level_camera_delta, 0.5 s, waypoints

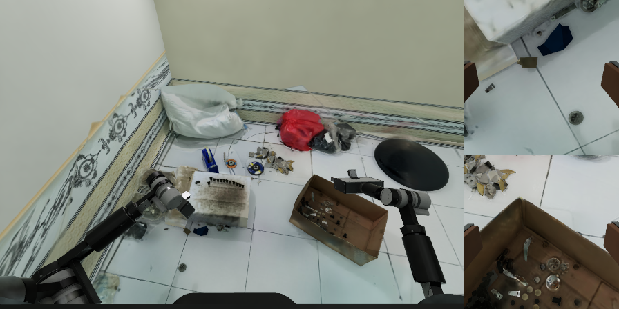R 474 795 562, 0 69 72, 100 -2 1, 74. L -203 847 442, 13 98 16, 78 0 -63, 74. Base. Camera 1072, -1 75 67, 100 1 0

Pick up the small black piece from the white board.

R500500500 B522488509
